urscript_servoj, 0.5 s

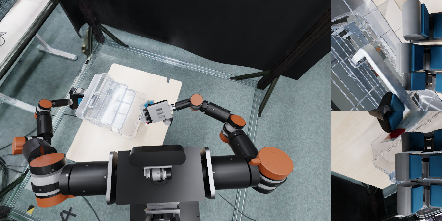R joints 154 -98 15 55 -41 44 -133, 374 46 202, 68 17 -71, -12 -93 -34, 0, tips -98 -72 131, -85 -90 120, -50 -86 90, -26 -102 85. L joints -122 -45 -73 46 -92 -72 146, 511 436 128, -41 -87 28, -1 -31 -95, 0, tips -101 74 130, -86 94 121, -47 85 85, -23 101 74. Camera -9 -26 1222, 35 -1 -94, -4 -100 -1
servoj([2.6821, -1.7143, 0.2631, 0.9521, -0.7138, 0.7674, -2.3220]) # right
rq_move(255) # right
set_thumb([-0.098, -0.072, 0.131]) # right
set_index([-0.085, -0.090, 0.120]) # right
set_middle([-0.050, -0.086, 0.090]) # right
set_ring([-0.026, -0.102, 0.085]) # right
servoj([-2.1310, -0.7797, -1.2819, 0.7958, -1.6071, -1.2573, 2.5559]) # left
rq_move(255) # left
set_thumb([-0.101, 0.074, 0.130]) # left
set_index([-0.086, 0.094, 0.121]) # left
set_middle([-0.047, 0.085, 0.085]) # left
set_ring([-0.023, 0.101, 0.074]) # left

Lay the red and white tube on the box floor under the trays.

servoj([2.8484, -1.9261, 0.2636, 0.8730, -1.0237, 1.1365, -2.5531]) # right
set_thumb([-0.099, -0.072, 0.131]) # right
set_index([-0.086, -0.090, 0.120]) # right
set_middle([-0.050, -0.087, 0.090]) # right
